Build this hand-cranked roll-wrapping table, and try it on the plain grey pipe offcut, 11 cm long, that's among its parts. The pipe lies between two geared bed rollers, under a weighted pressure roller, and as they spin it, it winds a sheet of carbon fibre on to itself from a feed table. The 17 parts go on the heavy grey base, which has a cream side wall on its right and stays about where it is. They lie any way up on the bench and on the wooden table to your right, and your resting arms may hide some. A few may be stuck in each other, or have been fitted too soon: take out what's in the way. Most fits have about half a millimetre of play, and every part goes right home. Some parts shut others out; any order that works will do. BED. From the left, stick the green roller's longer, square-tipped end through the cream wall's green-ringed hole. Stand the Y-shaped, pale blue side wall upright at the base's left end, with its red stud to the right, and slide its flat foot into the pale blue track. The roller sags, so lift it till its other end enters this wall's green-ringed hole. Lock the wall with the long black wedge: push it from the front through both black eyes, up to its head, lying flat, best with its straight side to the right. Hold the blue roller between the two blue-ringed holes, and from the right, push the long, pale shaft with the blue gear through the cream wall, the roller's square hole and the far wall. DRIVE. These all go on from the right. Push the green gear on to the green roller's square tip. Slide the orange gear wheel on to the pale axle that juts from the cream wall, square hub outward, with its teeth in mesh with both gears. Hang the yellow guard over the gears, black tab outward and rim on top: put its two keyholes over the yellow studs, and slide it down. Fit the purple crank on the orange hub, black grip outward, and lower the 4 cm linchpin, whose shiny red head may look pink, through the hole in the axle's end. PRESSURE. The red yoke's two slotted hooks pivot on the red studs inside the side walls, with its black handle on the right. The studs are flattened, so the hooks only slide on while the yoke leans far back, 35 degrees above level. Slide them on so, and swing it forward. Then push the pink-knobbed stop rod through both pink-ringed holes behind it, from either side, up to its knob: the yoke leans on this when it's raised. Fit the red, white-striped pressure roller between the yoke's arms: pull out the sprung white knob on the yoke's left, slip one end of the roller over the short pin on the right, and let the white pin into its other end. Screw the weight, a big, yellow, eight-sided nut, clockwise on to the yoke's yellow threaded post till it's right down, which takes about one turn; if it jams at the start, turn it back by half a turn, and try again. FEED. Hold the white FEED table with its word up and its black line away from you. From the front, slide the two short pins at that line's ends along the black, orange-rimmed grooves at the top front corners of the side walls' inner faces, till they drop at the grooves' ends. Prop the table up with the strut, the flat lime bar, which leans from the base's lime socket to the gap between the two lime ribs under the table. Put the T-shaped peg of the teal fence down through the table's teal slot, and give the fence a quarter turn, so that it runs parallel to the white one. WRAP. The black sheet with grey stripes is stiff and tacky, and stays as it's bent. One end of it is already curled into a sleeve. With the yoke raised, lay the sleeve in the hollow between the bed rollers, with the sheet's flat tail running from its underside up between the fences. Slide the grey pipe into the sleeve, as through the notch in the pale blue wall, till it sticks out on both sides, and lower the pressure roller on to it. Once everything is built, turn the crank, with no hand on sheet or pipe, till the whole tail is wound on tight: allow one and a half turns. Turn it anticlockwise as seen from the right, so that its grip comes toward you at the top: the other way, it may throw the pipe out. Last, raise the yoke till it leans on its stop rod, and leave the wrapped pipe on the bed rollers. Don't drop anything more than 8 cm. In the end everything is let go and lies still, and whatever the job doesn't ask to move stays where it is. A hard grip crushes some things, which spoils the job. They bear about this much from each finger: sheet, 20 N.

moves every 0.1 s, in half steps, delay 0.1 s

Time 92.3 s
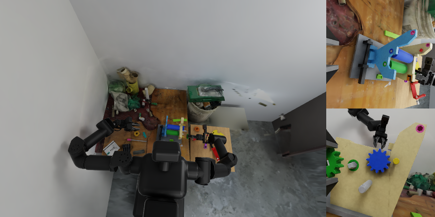C562 R564827351401501510503597524044e617773283 L453803363577563509511500401029e376730289

R503498503
R502498504
R502498504
hold
hold
